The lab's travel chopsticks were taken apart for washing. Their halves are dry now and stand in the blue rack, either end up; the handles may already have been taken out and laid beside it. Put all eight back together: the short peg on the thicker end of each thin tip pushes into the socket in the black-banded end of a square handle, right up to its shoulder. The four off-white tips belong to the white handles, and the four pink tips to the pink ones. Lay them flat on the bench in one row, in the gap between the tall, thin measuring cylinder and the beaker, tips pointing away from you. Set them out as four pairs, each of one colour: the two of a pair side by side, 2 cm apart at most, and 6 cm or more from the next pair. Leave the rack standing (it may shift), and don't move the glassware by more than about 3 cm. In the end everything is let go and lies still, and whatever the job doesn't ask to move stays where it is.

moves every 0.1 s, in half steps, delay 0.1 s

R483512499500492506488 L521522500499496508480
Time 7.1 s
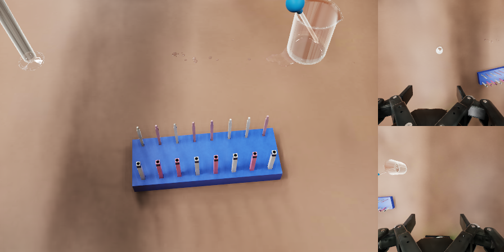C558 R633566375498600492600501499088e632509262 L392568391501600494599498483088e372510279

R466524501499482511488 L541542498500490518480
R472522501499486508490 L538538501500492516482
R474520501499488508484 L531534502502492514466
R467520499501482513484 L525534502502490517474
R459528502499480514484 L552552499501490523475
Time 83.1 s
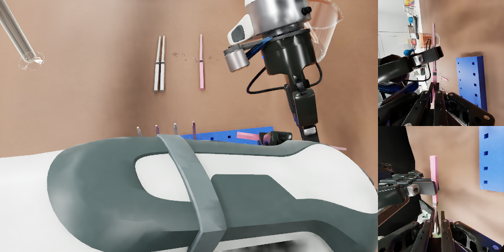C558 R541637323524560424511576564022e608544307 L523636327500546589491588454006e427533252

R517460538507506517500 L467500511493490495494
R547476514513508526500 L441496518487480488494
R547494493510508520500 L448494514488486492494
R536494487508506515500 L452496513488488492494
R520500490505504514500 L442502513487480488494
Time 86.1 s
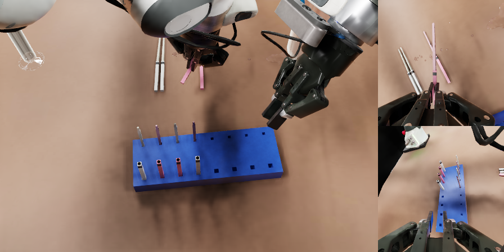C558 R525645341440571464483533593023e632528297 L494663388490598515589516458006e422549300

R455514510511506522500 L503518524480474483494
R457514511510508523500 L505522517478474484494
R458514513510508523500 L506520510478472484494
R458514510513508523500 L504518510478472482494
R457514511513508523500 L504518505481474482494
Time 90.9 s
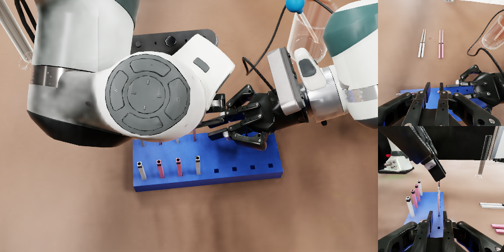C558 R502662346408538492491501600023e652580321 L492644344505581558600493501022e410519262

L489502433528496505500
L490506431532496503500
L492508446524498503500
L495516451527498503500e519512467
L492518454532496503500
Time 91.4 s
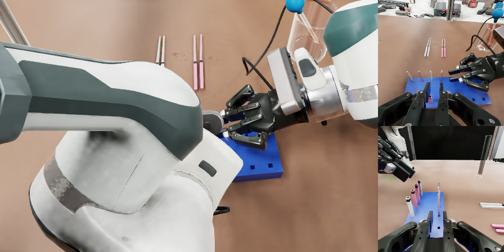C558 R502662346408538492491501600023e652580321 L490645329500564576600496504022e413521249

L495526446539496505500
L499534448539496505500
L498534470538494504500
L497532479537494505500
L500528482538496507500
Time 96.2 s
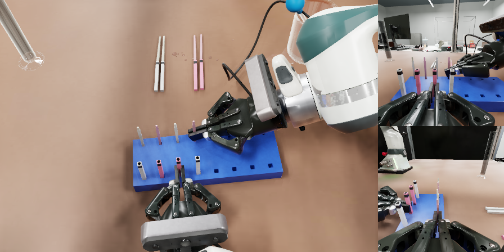C558 R493666346408538492491500600004e643585323 L487665329491516598600500509006e435561217

hold
hold
hold
hold
R500478500 L500474500
R500452500 L500450500
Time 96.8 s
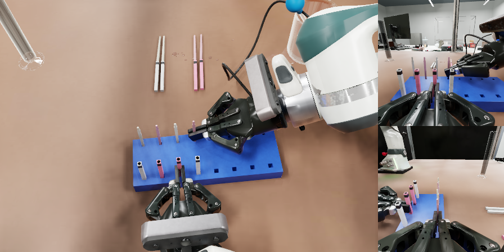C558 R493665346408538492491500600004e642580322 L488665329491516598600500509006e434560217

R506428498496496493496 L499442498499504508494
R513422491492494485496 L499454498496506517494e478462493
R513438491491494484496 L496474498498506515494e485480492
R531464481491494484496 L500478497498506515494
R556488472488494481496 L503476497496508520494
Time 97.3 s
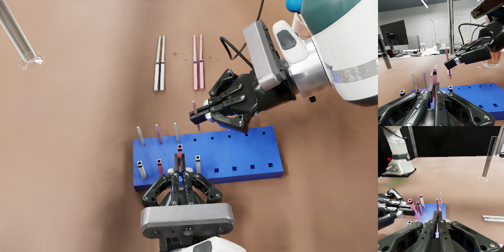C558 R496650345413547486488507599004e639556317 L488654329493517598599513505006e430553216

R573484468487492479496 L506472500494508524494
R540478478492494488496 L501482502496506514494
R535488477492494488496 L506488498496506514494
R550498472490494482496 L511488498496508520494
R570486468489492478496 L517480498494508521494
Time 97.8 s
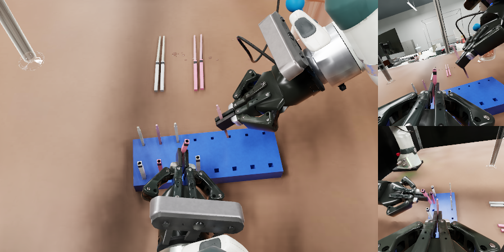C558 R508647340420557478485516598004e637539307 L490650329496519598596528498006e428548218

R564474467487490474496 L523476501493510525494
R562486464486490472496 L524482503492510531494
R547494475488492481496 L518488503494508521494
R544492477489492478496 L523486501494508521494
R551494473483490472496 L527484497494512532494
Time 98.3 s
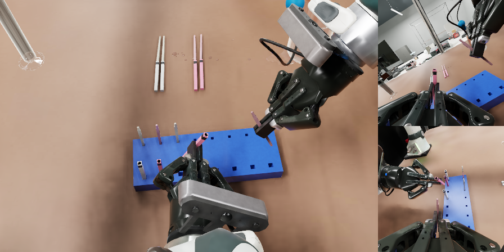C558 R524643332437569465483531593004e632523291 L496645329500524597585551487006e427542223

R557488474482488465496 L534478499492512534494
R545486476484488466496 L534478502492512534494
R540496478484488466496 L531482502491512535494
R538496483482490468496 L531482499492512534494e495476537
R533494487484490469496 L528482499492512534494
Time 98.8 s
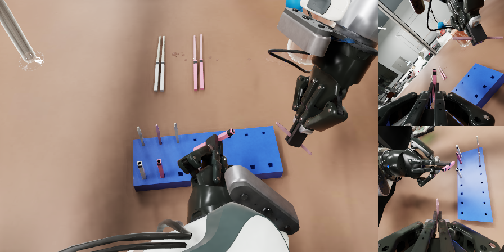C558 R536639326464578449486550586004e627520288 L505640329503531595562574474006e426537229

R529498488484488469496 L524484503492512534494
R525500489482488468496 L521488500492512534494
R522498491482488468496 L521490497491512535494
R519498494482488468496 L519492497491512535494
R517498493482488468496 L516492500492512534494
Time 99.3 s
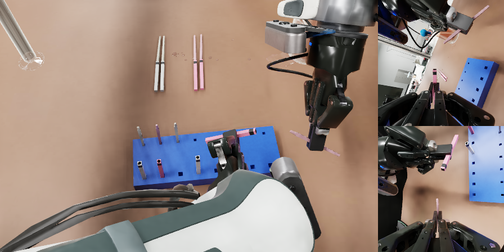C558 R543638323490576436494564577004e623526294 L510637329503538593534587463006e425534235

R509498495482488468496 L511496498492512534494
R502498499484490466496 L512498495491512535494
R497500503491494481496 L509498498494506521494
R493502504490492482496 L507498499496506520494
R498500504486492475496 L509502495494510529494
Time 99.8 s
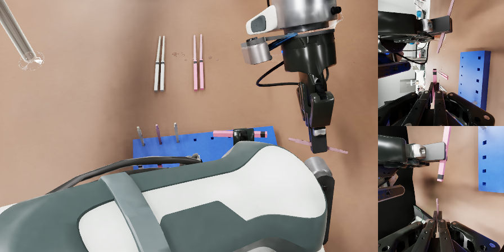C558 R544637321514567427505573568004e614537304 L514636329501544590505590456006e425533239

R486504505487492477496 L513500494494506521494
R480510507495496488496 L516496500497502508494
R497498505 L507500499
R504496502
R503504497
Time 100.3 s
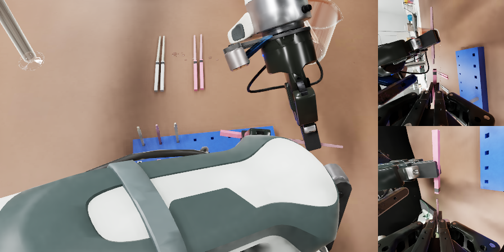C558 R541637322525559424511577563004e606546308 L516636328500547588491588454006e426533240

R502506496
R500504500
R500504500
R500504500
hold
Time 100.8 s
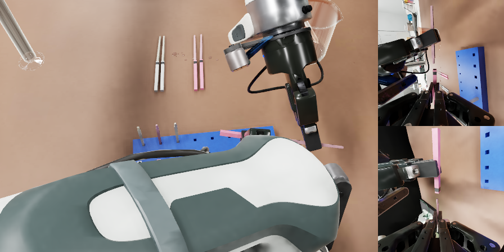C558 R541637322525559423512577563004e607546308 L516636328500547588492588454006e426533240

hold
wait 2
L506500500
L513500499
L516500500
L514502498
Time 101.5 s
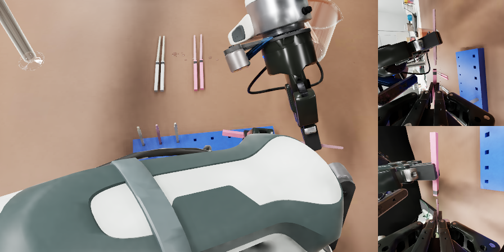C558 R541637322525559423512577563004e607547308 L518636328500547588492588453006e427534240

L514502498
L516500500
L516500500
L520502498
R496498498 L521500497
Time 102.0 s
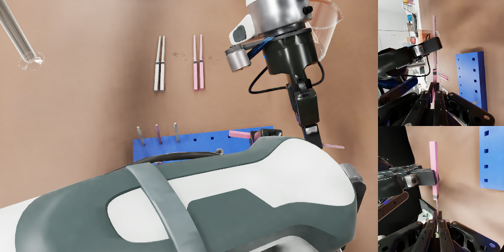C558 R542637322525559423512577563004e607547308 L520636328499547588492588453006e428535240

R494498500 L524500497
R493498498 L521500497
R490500498 L520500498
R490500498 L514500498
R489500499 L511500498
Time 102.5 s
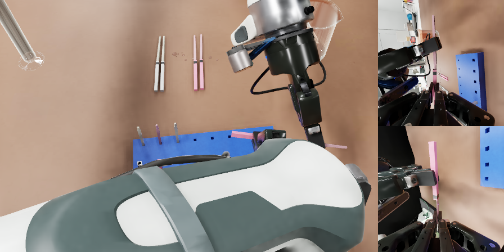C558 R543638322526559423512577563004e607547308 L521636328498547588492588453006e429536240

R489500499 L511500498
R490498498 L511500498
R490498498 L513500499
R490498498 L513500499
R490498498 L514500498
R490498498 L514500498
L507498499
hold
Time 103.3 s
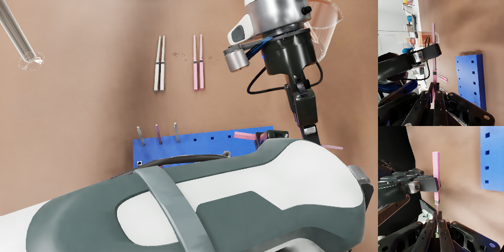C558 R541637322525559423511577563004e607547308 L522636327499547588492588453006e429536240

hold
hold
hold
R501500502501500502519
R501500502501500502518
R494484524501502504518
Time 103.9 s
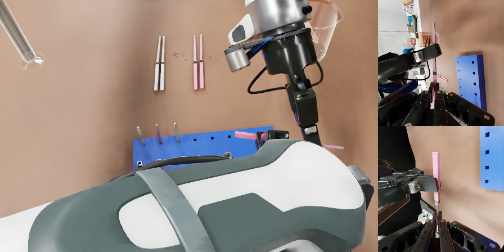C558 R541637322525560424511577563008e608546308 L522636327500547588492588454006e429536241

R490466543502502506515
R512466540508504515506 L468504518495490497494
R531480520511506522500 L443504532491482492494
R538494504510508520500 L446500532489484494494
R521500503508506515500 L451502530488484492494
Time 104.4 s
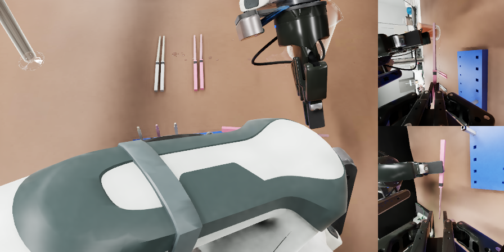C558 R545631330511568427504573568023e613541306 L515636333494551586500586449006e427534243

R497512503506504513500 L447510531488482492494
R494516502508504515500 L438514539486480491494
R504504502505502509500 L462508526491488492494
R500502503505502509500 L466512525492488494494
R484508503505502512500 L458520531491484492494
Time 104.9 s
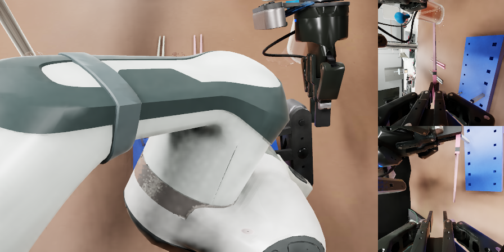C558 R543634332502572431499569572023e619534302 L503638341486558580514581443006e424530249

R484514506508506515500 L446526548486480491494
R497506503505504509500 L467516535489488494494
R491504502506502510500 L469514525490488495494
R480506502506502513500 L464522526488484492494
R477510507508506515500 L450530546486480491494
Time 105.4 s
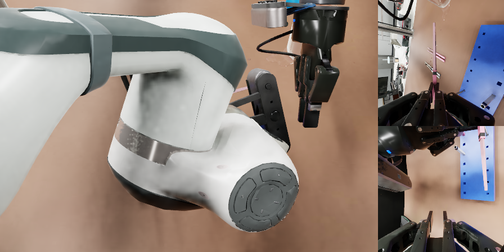C558 R538636333491576436494564576023e621532301 L492643351479566572529575440006e424529255

R491506502505504509500 L468520536489490494494
R487504503505502509500 L473520527490490495494e495498531
R480506502506502513500 L467524526489484491494
R476510506508504515500 L453528549486480491494
R490506501505504509500 L471516534491488492494
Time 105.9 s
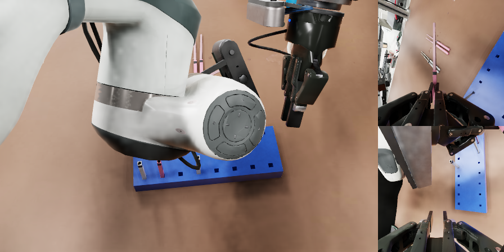C558 R533639335480578440490559580023e622531300 L482649363475574562544566439006e424529263

R489502502505504509500 L476520521490488495494
R481504503506504513500 L470526526489484491494
R478510506508504515500 L453530552486480491494
R489508502505502509500 L471518539491488492494
R483506505505502512500 L479518524489486494494
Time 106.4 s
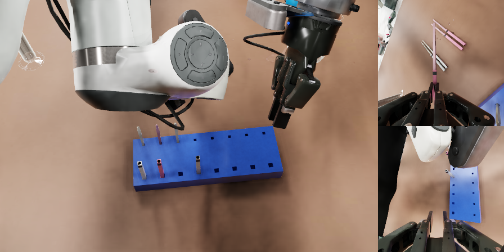C558 R529641337470578446488553584023e624530300 L472654373472581552556557441006e423531272

R476508506507504517500 L474524525486480491494
R476510506509506516500 L460526543486482491494
R474512504509506516500 L462524547485480486494
R464510508510506520500 L468526533481472485494
R460516509511506525500 L469526538478470484494
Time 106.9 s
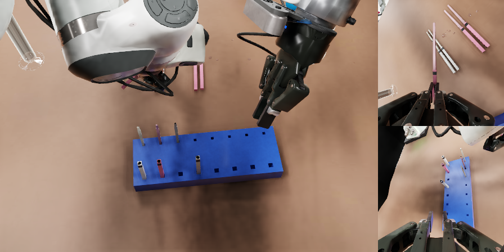C558 R521643339456577454485544588023e626531300 L463660381472589536574544448006e421533282

R463518509511508525500 L469522541478472484494
R461514510511508525500 L477520525478472484494
R461512507513506523500 L482518522478470484494
R460512509513506523500 L486518520480470483494
R461512510511508525500 L489518518480472483494
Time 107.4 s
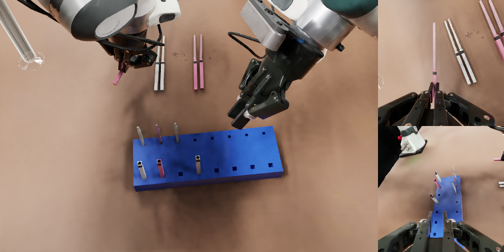C558 R510648342437570466483530594023e630537306 L455666390479597512591524467006e417538295

R461512510511508525500 L495520510480472483494
R461514510511508525500 L498520507480472483494
R460514509513508523500 L501520504480472483494
R463514509513508523500 L503518500480470483494
R468518507511506525500 L506514498482474486494
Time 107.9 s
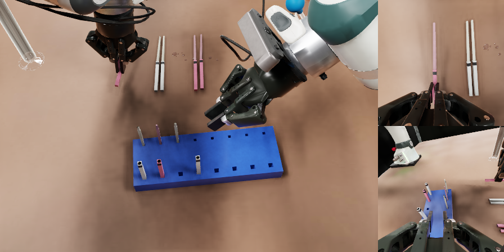C558 R500653345422558478485517598023e636551314 L453671392493599491599506492006e413543305

R471522507511506525500 L507512496487480488494
R484512506507504517500 L509506498493488492494
R487508503508504515500 L504506499
R487504503509504513500 L506506498
R486512502508506515500 L504508499
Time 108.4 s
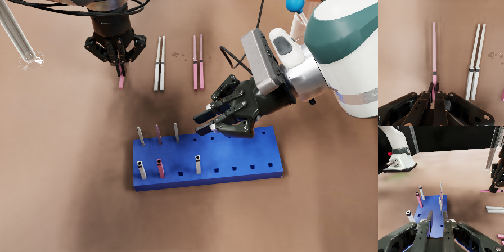C558 R495658346413547486488507599023e642569321 L454674392499599485600501501006e411546308

R493510501504502510500 L503506500
R495498504504502507500 L504502499
R494498505507502508500 L504504499
R492506499506502510500 L504506499
R496510501504502510500 L503506500
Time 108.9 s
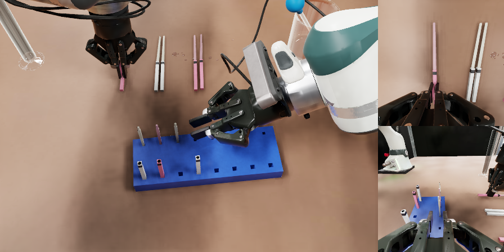C558 R494662345409541490490503599023e645581322 L454675392499599485600501501006e412546309

R498504507504502510500 L503504500
R495494507504502507500 L504500499499500498514
R495494504 L504500499499500498507
R498492504 L504498499499502498506
R500490503
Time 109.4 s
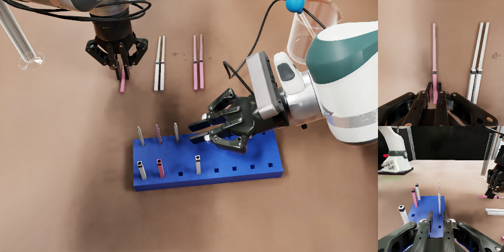C558 R493663346408537492491501600023e647589322 L454676392499599485600501501013e412547309

R500492503
R501496502
hold
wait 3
L502464499
L502428496
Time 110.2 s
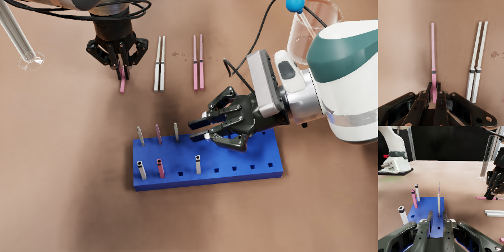C558 R493662346407537492491500600023e648589322 L455674392500599484600500500013e411544306

L507396483511498501500
L510396469524498503500
L523416445535498504509
L527426434538498504509
L525454435534498502507
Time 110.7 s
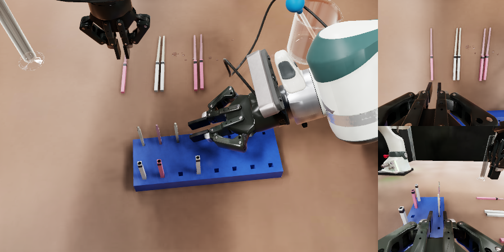C558 R493662346407537492491500600023e648589322 L461649384499600506600501501022e407528292

L525474438528498502500
L523488445527498503500
L515492466518498503500
L515492463517498501500
L518496460523498501500
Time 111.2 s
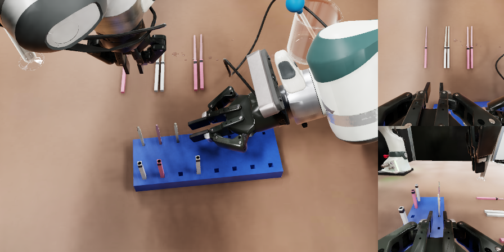C558 R493662346407537492491500600023e648589322 L467644372497597525600502503022e404519277

L533498431527500500500
L520498453516500500500
L512496471517498501500
L519496462523498501500
L539500426527500500500
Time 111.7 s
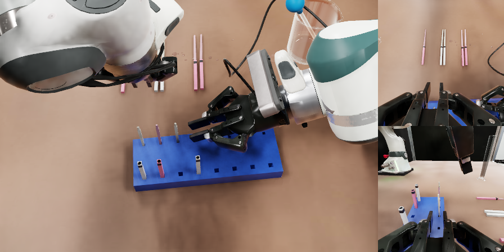C558 R493662346407537492491500600023e648589322 L473644361496591541600502504022e404517270

L523500453516500500500e498496480
L512496474516498500500e498498489
L519496462520498501500
L536500429525500502500
L523502453517498501500
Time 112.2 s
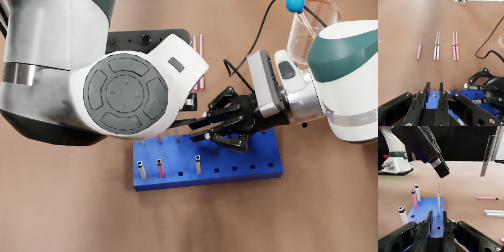C558 R493662346407537492491500600023e648589322 L482644343495581559600503504022e406517261

L516502473518498500500
L522500465521498500500
L537504433528500502500
L538512434531500502500
L531514451533498501500
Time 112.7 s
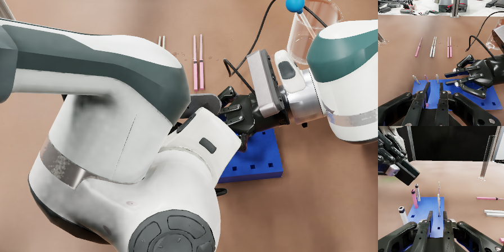C558 R493662346407537492491500600023e648589322 L488644332494569572600503506022e411519252

L520510469524498500500
L522514465527500500500
L521520466533500501500e544548453
L521530463540498502500e556568440
L522534465541498501500
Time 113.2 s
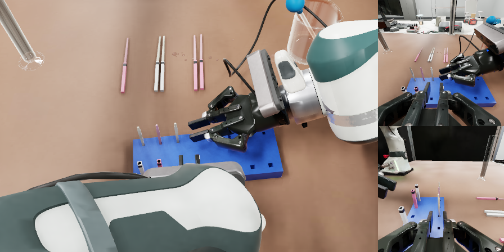C558 R493662346407537492491500600023e648589322 L494650321492542590600502508022e423532237

L518528481537498499500
L514524488537498499500
L509524492527498500500
L508528493517500501500
L503520503
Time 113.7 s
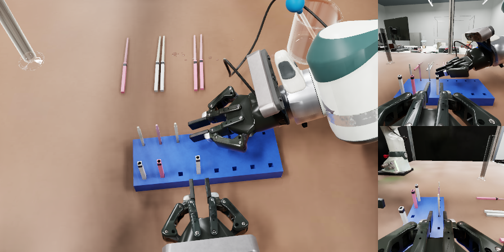C558 R493662346407537492491500600023e648589322 L496657317491517598600501509022e434550225

L502514509
L501516507
L501518504e504520486
L501512502e500518482
L504508502
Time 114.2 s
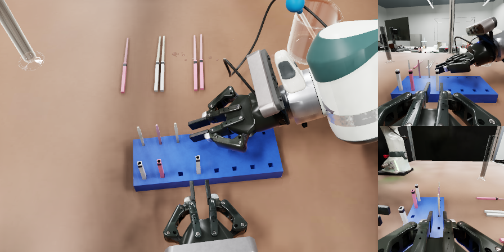C558 R493662346407537492491500600023e648589322 L496661319490515598600501510022e436556224

L503508503
L501508504
L501510504
L503512503
L503510503e498518483
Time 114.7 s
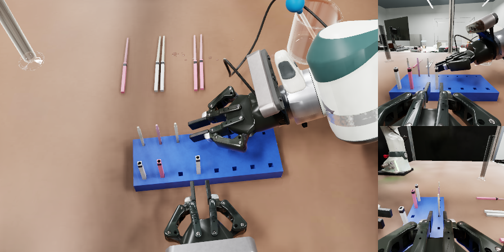C558 R493662346407537492491500600023e648589322 L497663320491515598600501509022e436558222

L500506503e498514483
hold
L500498497
hold
hold
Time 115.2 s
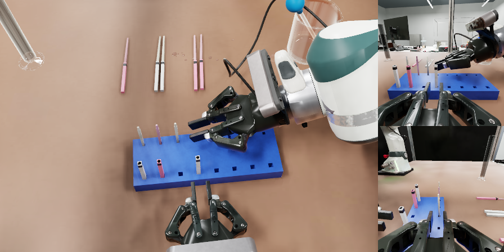C558 R493662346407537492491500600023e647589322 L497664320491515598600501509022e436560220

hold
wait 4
R484504500 L499502514
R473510500 L498504525
R469514501 L499506533
R477514501 L501508526
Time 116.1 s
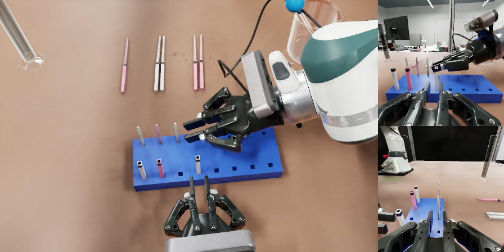C558 R489664346407537491491500600023e645590323 L496664324490516598600501510022e437561221

R486508502 L503504519
R487504501 L503504516e502516490
R486506499 L503504516e501518489
R484506500 L502504514
R487508501 L499504511
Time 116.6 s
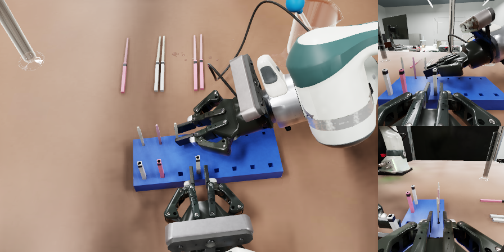C558 R486665346407537491491500600023e641591323 L496665328491515598600501509022e438563221

R490506501 L501502510
R496504501502500499478e493496501 L501504507500500500478
R498502501502500499478e496492501 L501502502500500500478e498512486
R501500502499500498480 L503502500500500500481e498514483
R500498500500500500490 L502502499500500500491
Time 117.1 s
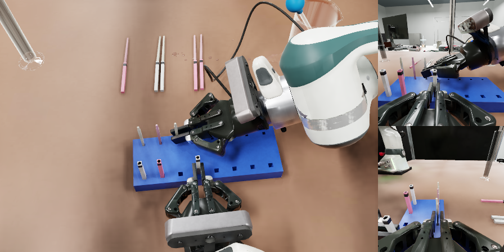C558 R485666346408537491491500600004e639592323 L496665330491516598600501509006e438564221

L500502500500500500494
L500502500499500498494
L500502500500500500494
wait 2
R500476500 L500476500
R500452500 L500450500
R507432496495498491496 L500444500498504507494
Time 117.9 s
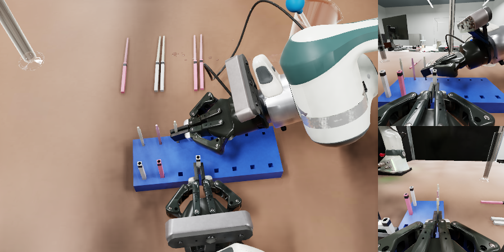C558 R485662346407537492491500600004e638586323 L496662330491515598600501509006e437563220

R513428494490494482496 L500456500496506514494
R512442492493494483496 L497478500498506513494
R532468485491494481496 L498480501499506517494
R557494474488494481496 L500478500496508522494
R574490472489490478496 L498474501494508524494
